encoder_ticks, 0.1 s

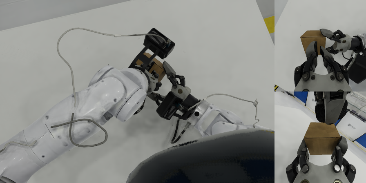R joints -71 -48 31 -93 -77 20 -18, 447 -77 130, 82 58 0, 52 -73 44, 93. L joints 21 -69 -14 -98 29 16 -61, 445 -66 194, 34 -47 -82, -82 -58 0, 6. Camera 171 49 1025, 27 -8 -96, -27 -96 0
1242,1499,2396,994,1174,2281,1842,93,2289,1265,1894,934,2380,2232,1349,6

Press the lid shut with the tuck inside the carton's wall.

1242,1499,2396,994,1174,2281,1842,70,2276,1320,1867,866,2361,2241,1323,28
